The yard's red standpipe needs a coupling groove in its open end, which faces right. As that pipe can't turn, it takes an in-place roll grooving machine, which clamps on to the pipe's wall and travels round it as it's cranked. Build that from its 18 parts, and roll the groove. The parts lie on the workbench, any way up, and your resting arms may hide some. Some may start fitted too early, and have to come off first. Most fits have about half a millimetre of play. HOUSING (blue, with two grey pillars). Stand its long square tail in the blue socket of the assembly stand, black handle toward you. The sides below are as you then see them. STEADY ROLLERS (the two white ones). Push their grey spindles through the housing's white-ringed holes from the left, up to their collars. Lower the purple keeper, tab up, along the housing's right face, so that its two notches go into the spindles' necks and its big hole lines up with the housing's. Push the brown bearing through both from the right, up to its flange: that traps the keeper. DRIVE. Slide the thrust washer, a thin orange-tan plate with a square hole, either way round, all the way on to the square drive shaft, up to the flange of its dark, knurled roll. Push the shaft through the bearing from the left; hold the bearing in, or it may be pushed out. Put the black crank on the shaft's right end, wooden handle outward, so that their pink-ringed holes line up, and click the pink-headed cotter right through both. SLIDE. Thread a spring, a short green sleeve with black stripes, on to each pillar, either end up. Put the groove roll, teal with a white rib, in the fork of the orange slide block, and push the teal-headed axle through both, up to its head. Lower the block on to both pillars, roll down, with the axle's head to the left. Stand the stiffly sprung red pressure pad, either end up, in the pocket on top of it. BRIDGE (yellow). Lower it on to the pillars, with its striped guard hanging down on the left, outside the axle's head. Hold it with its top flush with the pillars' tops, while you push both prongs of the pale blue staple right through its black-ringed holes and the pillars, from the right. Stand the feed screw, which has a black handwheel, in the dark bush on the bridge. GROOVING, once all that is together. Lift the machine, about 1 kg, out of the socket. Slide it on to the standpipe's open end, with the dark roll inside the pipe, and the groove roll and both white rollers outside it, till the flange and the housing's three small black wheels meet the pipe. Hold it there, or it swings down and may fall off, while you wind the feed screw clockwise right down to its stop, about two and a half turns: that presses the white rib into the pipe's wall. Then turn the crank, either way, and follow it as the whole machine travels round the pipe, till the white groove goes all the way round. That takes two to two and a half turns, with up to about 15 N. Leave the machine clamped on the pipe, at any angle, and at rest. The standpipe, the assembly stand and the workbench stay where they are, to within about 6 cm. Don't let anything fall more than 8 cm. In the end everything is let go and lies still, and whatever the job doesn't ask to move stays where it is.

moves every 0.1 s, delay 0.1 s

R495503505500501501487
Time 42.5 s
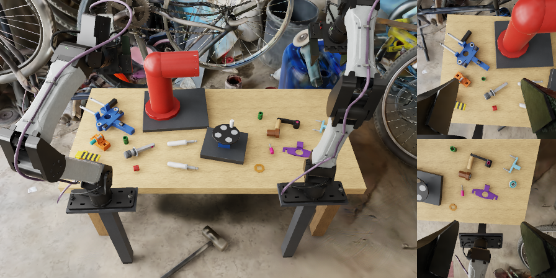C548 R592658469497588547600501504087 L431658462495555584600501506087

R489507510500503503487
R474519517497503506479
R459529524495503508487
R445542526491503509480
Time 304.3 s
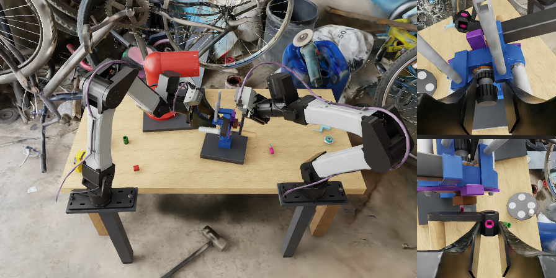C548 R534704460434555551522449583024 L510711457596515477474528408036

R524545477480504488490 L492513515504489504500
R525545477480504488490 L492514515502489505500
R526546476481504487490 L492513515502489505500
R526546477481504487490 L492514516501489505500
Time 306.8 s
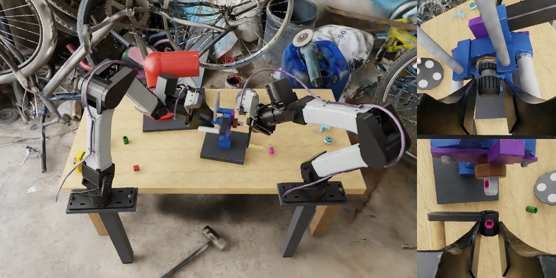C548 R541716454442570542521463590024 L509714460597519486480530407036

hold
L501498500
hold
hold
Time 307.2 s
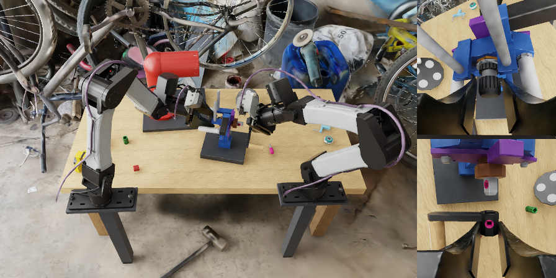C548 R541715454442570542521463590024 L509714460597519486480531407036

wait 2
L498500499
L496500501
L496500501499500500464
L497499502500499500464
L498499501500499500472
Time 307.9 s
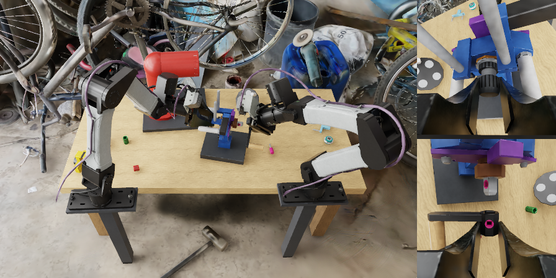C548 R541715454442570542521463590024 L508714460597519485480530407028

L499499501500499500472
L499499501500499500472
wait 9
L499502498495500502490
L498504494489500503490
L499504492481500505490
L500504490474500507490
L500503490469501508490
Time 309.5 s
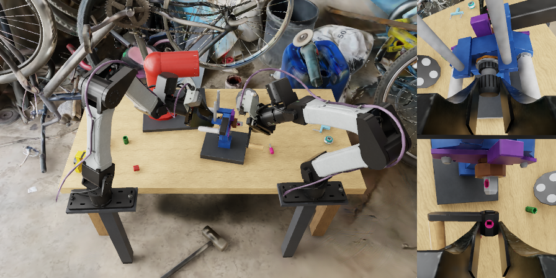C548 R541715454442569542521462590024 L508714460597520485481521404028

L499502490467502508490
L500502492467503507490
L501501493468503506490
L502500494473504504490
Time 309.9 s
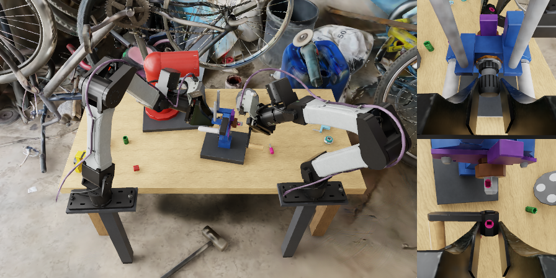C548 R541715454442569542521462590024 L508714460596522481482492402028

L503499495479503503490
L503499497486503501490
L504498498491503500490
L504498498494504499490
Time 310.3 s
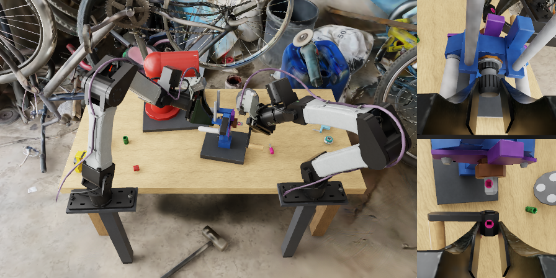C548 R541715454442569542521462590024 L508714460595521478483477404028

L504498498496504499490
L504499498497504499490
L504498498498503499490
L504499498498503499490
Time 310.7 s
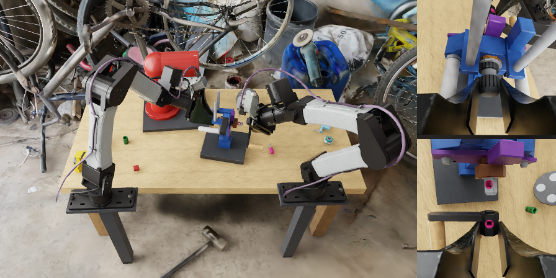C548 R541715454442569542521462590024 L508714460595521477483475405028

L503499498498503498490
L503499498499503498490
L503498498
L502498498
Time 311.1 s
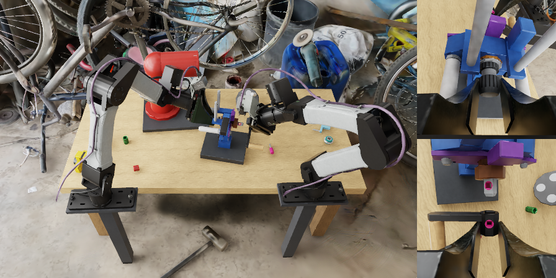C548 R541715454442569542521462590024 L509714460595520476481474405028

L501498499
L501498499
L501498499
L501498499
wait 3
R500498503504500499490 L500499498497501501490
R499496506507500499490 L499499497493500502490
R499495506511500498490 L498499498489500503490
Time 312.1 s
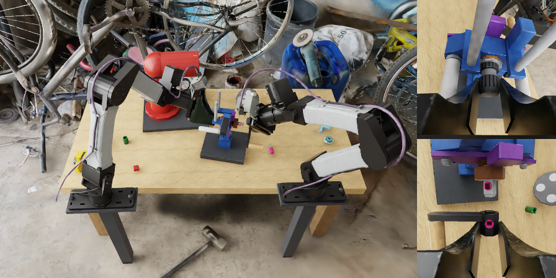C548 R540715454442569543521461590024 L509714460595520475481473406028

R499495507514500498490 L498499498487499503490
R499495506515500497490 L499498499489500503490
R500494508515500497490 L499498499492500502490
R500493509515500498490 L499498499495500502490
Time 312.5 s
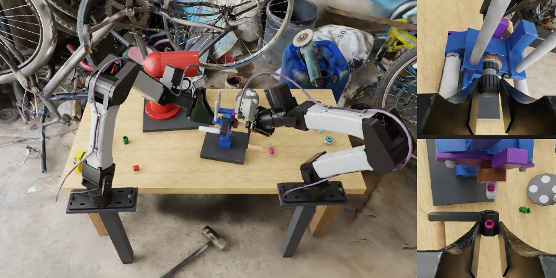C548 R540715454443566549519452586024 L509714460594519473481464408028

R500494509515501498490 L499498499497500501490
R499494508514501498490 L499498499
R498493507514501498490 L499498499
R498494507512501499490
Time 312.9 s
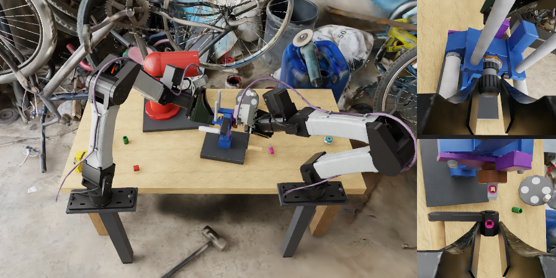C548 R539715454444562555517443581024 L509714460594519473482463409028

R498495507511501499490
R497498506507500499490
R495499505505500499490
R496499505503500499490
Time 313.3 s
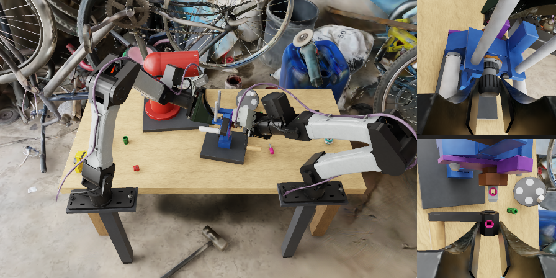C548 R538715454445559559516439577024 L509714460594519473482462409028

R497500504503500498490
R499500505
R499499505
R499499505
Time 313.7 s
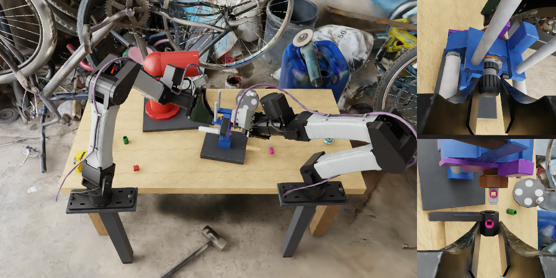C548 R538715454445559559516438577024 L509714460594519473482462410028

R499499505
R499499504
R499499503
R499499502
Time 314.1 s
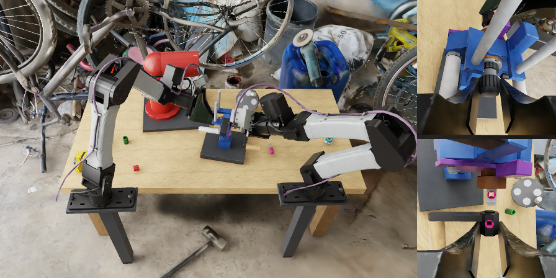C548 R538715455446559560516437576024 L509714460594519473482462410028

R500500500
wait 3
R499500500
R498500500
R497500501
R496499501500500501490
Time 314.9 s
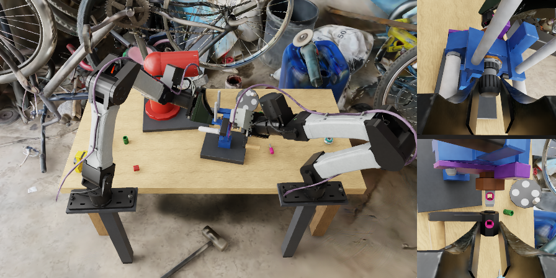C548 R538715455446559560515437576024 L509714460594519473482462410028

R496498502
R495497502
R495498502
R495498501
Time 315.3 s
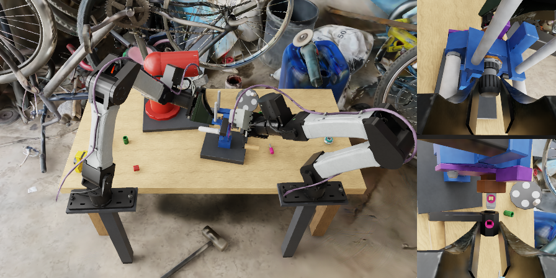C548 R537715455445559560514436576024 L509714460594519473482462410028

R495497502
R495496502
R495496503
R494496503
